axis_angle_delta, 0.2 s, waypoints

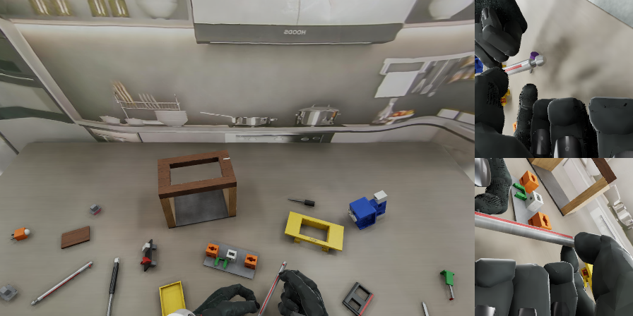R 360 -111 89, 83 46 31, -32 -6 95, 6, tips -11 -140 172, -13 -159 171, -15 -132 119, 0 -126 108, 13 -127 98. L 302 -43 67, 27 -96 9, 43 4 -90, 22, tips -9 140 187, -9 171 182, -9 142 118, 2 139 106, 16 129 87. Camera 96 -6 694, 72 1 -69, 3 -100 1

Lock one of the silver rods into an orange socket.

right position: 0.0 0.0 0.0; rotation: -0.35 -0.93 0.11 0.1; gripper: 0.0; thumb: -0.1 0.0 0.0; index: 0.0 -0.1 0.0
left position: -0.3 -0.8 -0.1; rotation: -0.10 -0.58 0.81 0.1; gripper: 2.2; thumb: 0.0 0.0 0.0
